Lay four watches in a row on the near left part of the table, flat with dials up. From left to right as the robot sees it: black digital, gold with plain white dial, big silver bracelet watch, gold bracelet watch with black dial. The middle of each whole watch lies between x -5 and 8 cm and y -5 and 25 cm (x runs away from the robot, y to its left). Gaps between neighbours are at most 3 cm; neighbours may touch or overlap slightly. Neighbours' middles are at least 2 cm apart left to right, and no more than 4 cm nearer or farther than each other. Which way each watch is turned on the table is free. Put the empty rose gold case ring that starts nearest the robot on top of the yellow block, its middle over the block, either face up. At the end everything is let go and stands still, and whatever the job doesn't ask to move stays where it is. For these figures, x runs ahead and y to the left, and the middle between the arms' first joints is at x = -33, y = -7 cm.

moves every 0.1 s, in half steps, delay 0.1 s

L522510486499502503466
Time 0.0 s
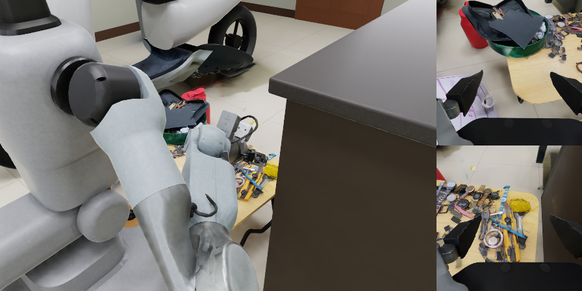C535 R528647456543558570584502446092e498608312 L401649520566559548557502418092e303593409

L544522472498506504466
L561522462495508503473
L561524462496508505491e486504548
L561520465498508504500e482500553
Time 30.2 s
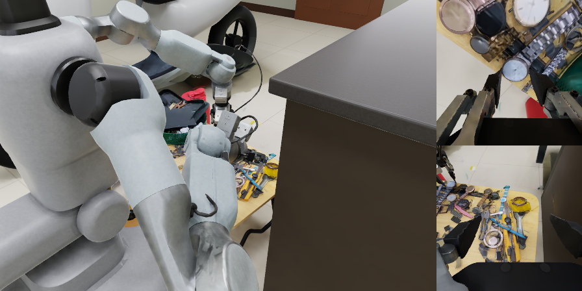C535 R528647456543558570584502446092e498608312 L506685540501599514400500509040e428566512

L503494498
L503490498
L503478501
L502468503
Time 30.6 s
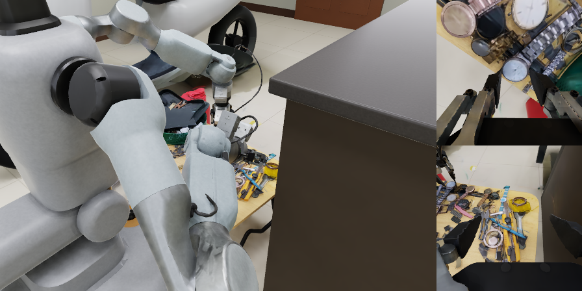C535 R528647456543558570584502446092e498608312 L506684539502599514400500510040e428565512

L506460501e482494512
L504456499e478496514
L505474497
L505490497
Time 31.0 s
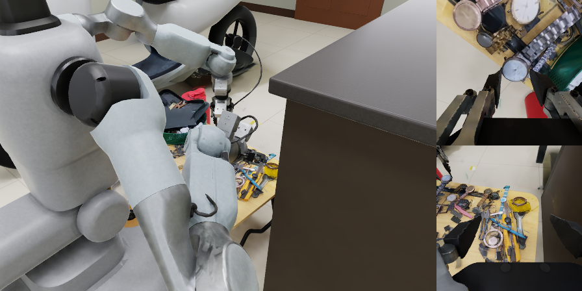C535 R528647456543558570584502446092e498608312 L506677540501599514400500509040e425564514

L503496501
L503496501
L503496501
L503496501
L503496501
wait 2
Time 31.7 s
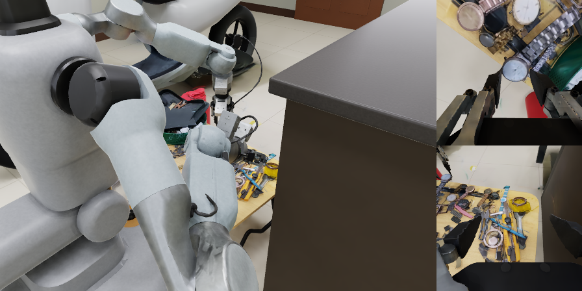C535 R528647456543558570584502446092e498608312 L506676540502599514400500509040e424563515

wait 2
L478500481
L458500461
L448502446
L447504441e446498528
L448504446e449506524
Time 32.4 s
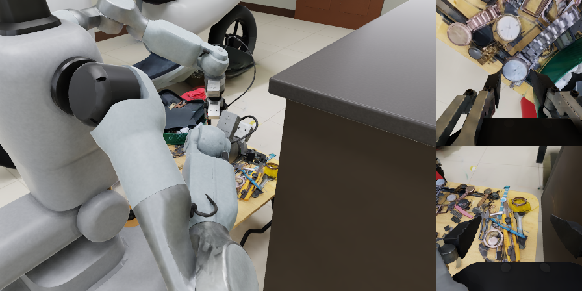C535 R528647456543558570584502446092e498608312 L500675534502599515400501508040e418560518

L449504440
L448504438497500499490
L451502446
L447502448
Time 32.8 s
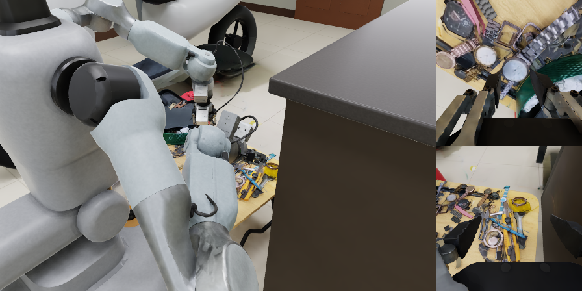C535 R528647456543558570584502446092e498608312 L488676523502599514400501508040e407559523

L446502447
L448502446e462508511
L448502446e463514510
L446504442
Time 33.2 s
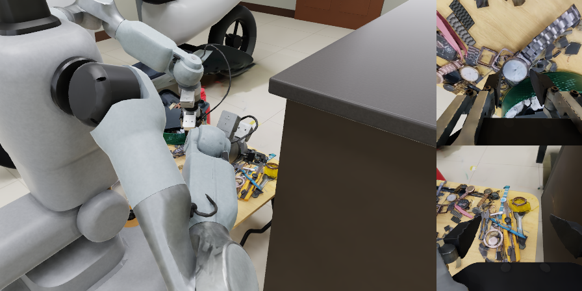C535 R528647456543558570584502446092e498608312 L478675514502599515400501508040e400558525

L447504444
L445504445
L445502445
L449502447
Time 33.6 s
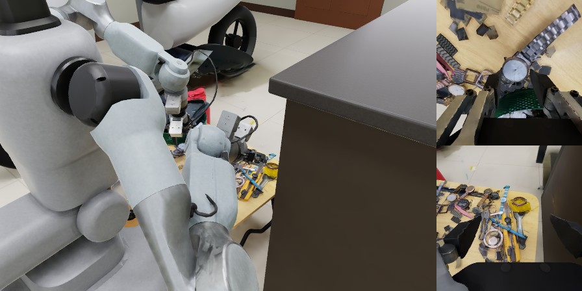C535 R528647456543558570584502446092e498608312 L469676505502599514400501508040e394559527

L470502469e483514504
L478510476e487522502
L476518475
L473520473
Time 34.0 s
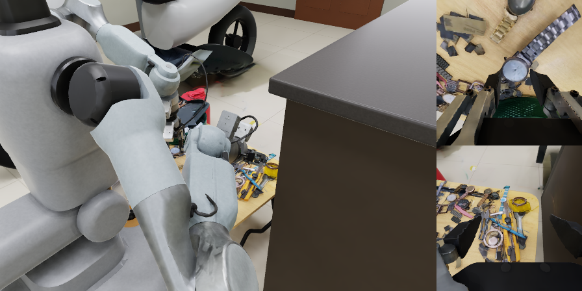C535 R528647456543558570584502446092e498608312 L462676498503599515400501508040e390561527

L482516483
L488518489
L491520494
L491520494
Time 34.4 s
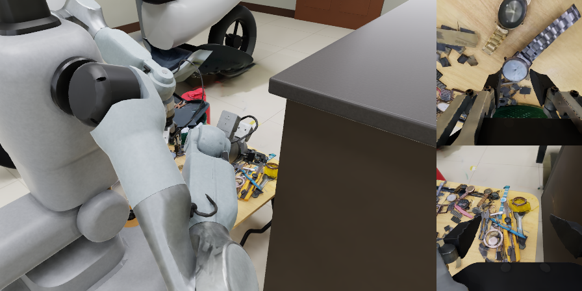C535 R528647456543558570584502446092e498608312 L459679494503599514400501509040e389563527

L492518495
L495518496e497522499
L495516496e496524498
L496512498
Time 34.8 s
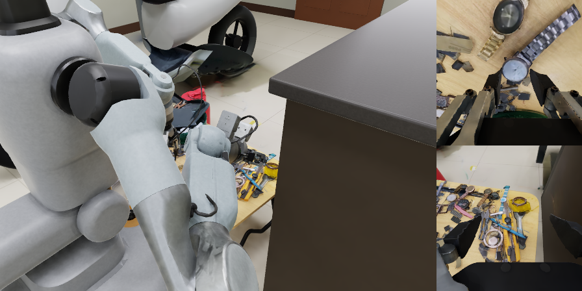C535 R528647456543558570584502446092e498608312 L457682493502599514400501509040e389565527

L498510501
L498510501
L498508501498498501514
L498504501498498501512
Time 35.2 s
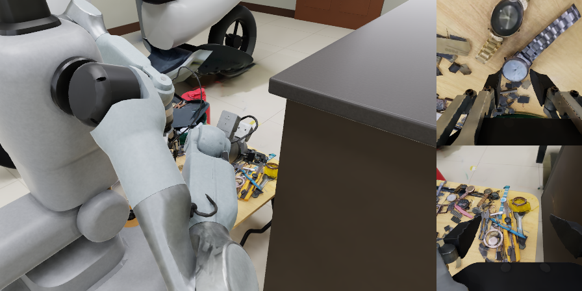C535 R528647456543558570584502446092e498608312 L457684493502599514400501509040e389567527

L500502500500500500510
hold
L497504499
L496504498
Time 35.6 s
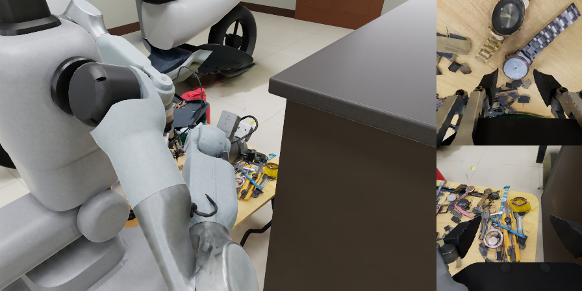C535 R528647456543558570584502446092e498608312 L457684493502599514400501508050e389567527

L496504498
L496504498
L496504498
L498504497
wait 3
L505476504498498501500
L513452508498496501500
L540452524496492498500
L555470533492490498500
L552482540494490499500
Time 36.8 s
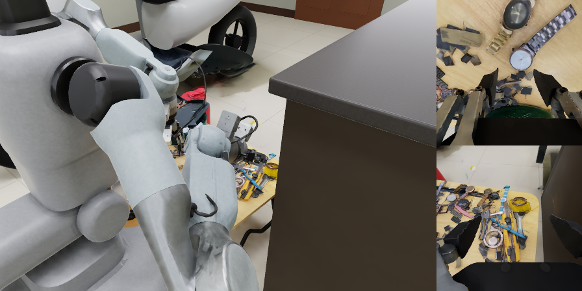C535 R528647456543558570584502446092e498608312 L461677495501599510400500505050e389564527

L555490541496490498500
L558496541493490500500
L558500541494490502500
L559500543496490501500
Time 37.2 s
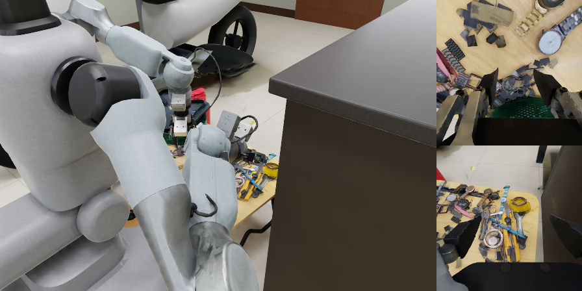C535 R528647456543558570584502446092e498608312 L472676502501600506400501499050e394565526

L561502542494490499500
L556500542494488499500
L556502542493488500500
L558502541493490500500
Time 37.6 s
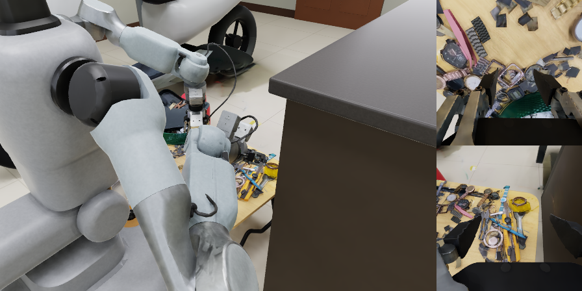C535 R528647456543558570584502446092e498608312 L483676509501600503400501494050e400567525

L553500542494490499500
L532500527497492499500
L524500522498494501500
L525500517496496501500
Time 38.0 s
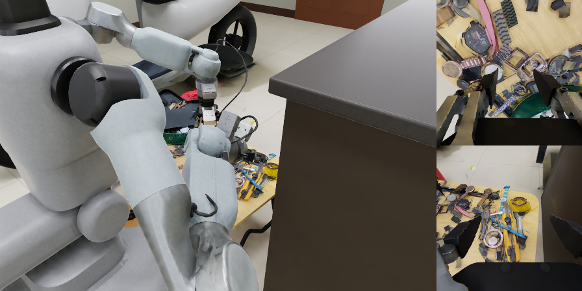C535 R528647456543558570584502446092e498608312 L493677516501600499401501488050e408569522

L529498519497494499500
L522500519
L518500512497498499500
L513500508
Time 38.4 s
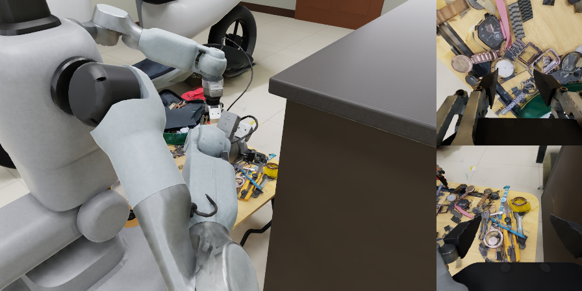C535 R528647456543558570584502446092e498608312 L498677519501600497401501486050e412570520

L511500510497496499500
L513498506e516492495
L512498507e516490495
L512498511500498500500
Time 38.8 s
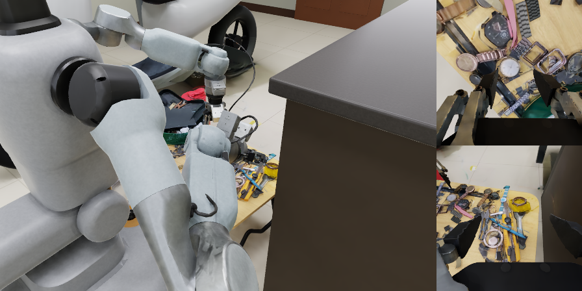C535 R528647456543558570584502446092e498608312 L500677520501600495401501484050e414570519

L508498509
L502498506
hold
hold
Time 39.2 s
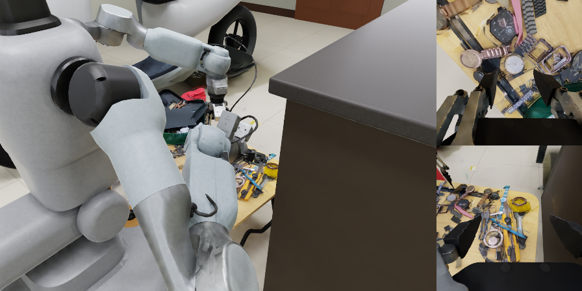C535 R528647456543558570584502446092e498608312 L501677521502600495401501483050e416570518

hold
L500512500
L502526499500496500500
L502534499
L500534500500496500500
L499526503
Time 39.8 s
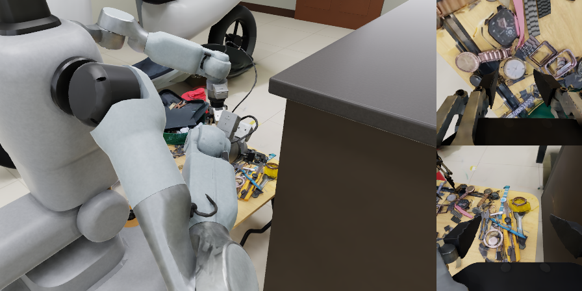C535 R528647456543558570584502446092e498608312 L502681520502600495402501482050e417573518

L499520503
L502512503
L501508502
L499504503500500500460
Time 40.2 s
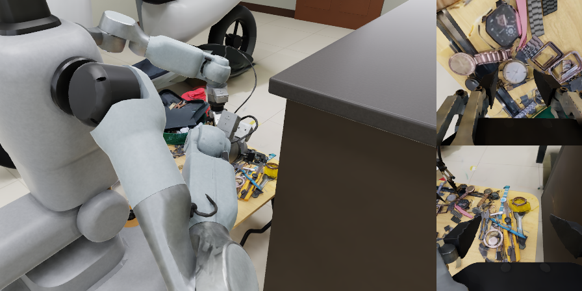C535 R528647456543558570584502446092e498608312 L502685521502600495402501481050e417575517

L499504503500500500460
L499502503500500500460
L500502500500500500460
L500502500500500500460
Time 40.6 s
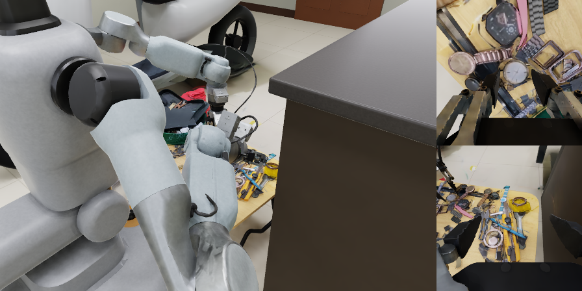C535 R528647456543558570584502446092e498608312 L502685521502600495402501481044e417575517

L500498500
L500492500
L500480500
L501470502
L502460503
L503456501
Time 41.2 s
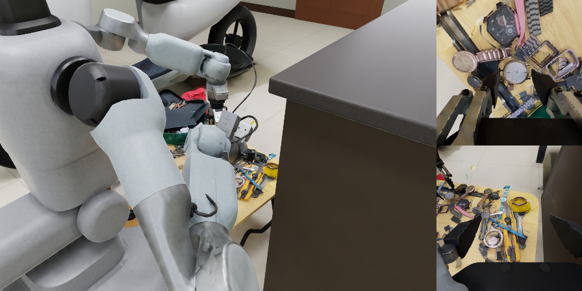C535 R528647456543558570584502446092e498608312 L501681521501600495402500481044e417573517

L504470499
L502488499
hold
hold
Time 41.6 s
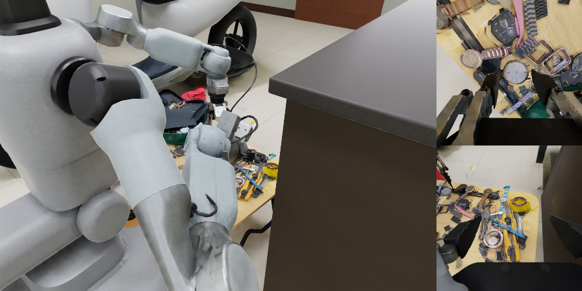C535 R528647456543558570584502446092e498608312 L502677521502600495402501481044e415570519

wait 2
L476498489
L451498477
L438500467
L434502462
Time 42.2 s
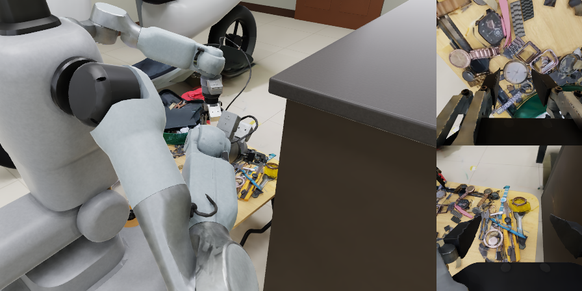C535 R528647456543558570584502446092e498608312 L495676518502600495402501479044e409569521

L440502463500504500490
L441502464
L438500464
L438500467
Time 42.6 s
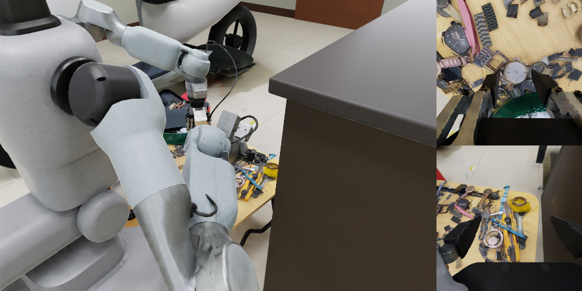C535 R528647456543558570584502446092e498608312 L484677513502600495402501480044e399568525

L438500464500504500490
L437502465
L438502467
L439500466
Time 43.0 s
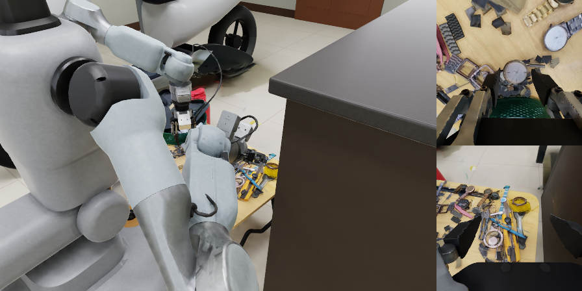C535 R528647456543558570584502446092e498608312 L471677506502600495402500481044e388566527

L438500464
L438502467e445510500
L437502465e444512498
L436500460500504500490
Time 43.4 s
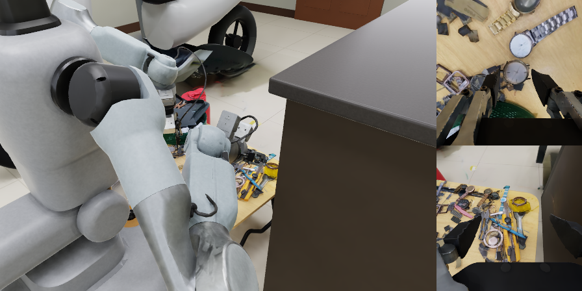C535 R528647456543558570584502446092e498608312 L456677500502600495402501481044e376566528

L440500463
L452510470
L464518478
L469520482
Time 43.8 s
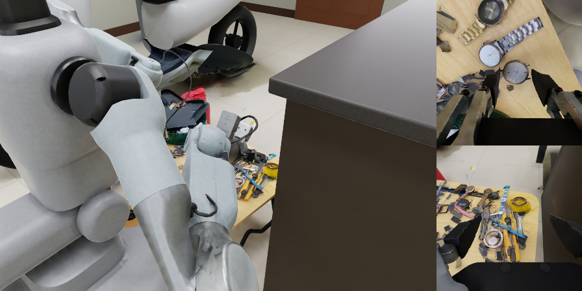C535 R528647456543558570584502446092e498608312 L446678494502600495402501483044e367567527

L479514490
L488516493
L495518496e493518497
L492518495e493520497
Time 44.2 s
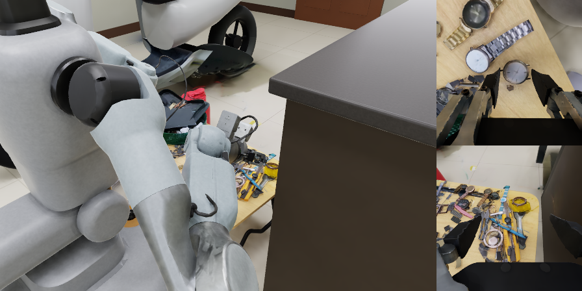C535 R528647456543558570584502446092e498608312 L442681492502600495401501483044e365568527

L496514498
L497514502
L497516502
L497512502
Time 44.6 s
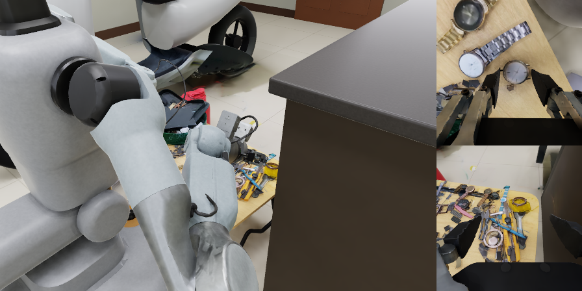C535 R528647456543558570584502446092e498608312 L441683491502600495401501483044e364570526

L498510501
L501510502
L498508501500500500514
L500506500500500500509
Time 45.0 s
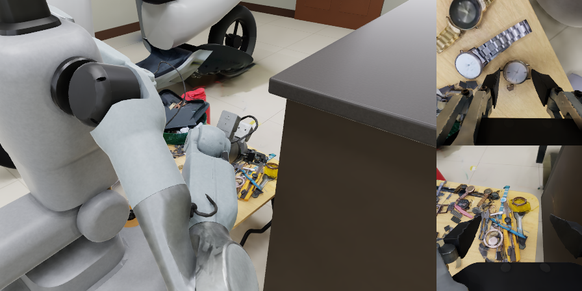C535 R528647456543558570584502446092e498608312 L441685491501600495402501483044e364571526

L501504502500500500507
hold
hold
hold
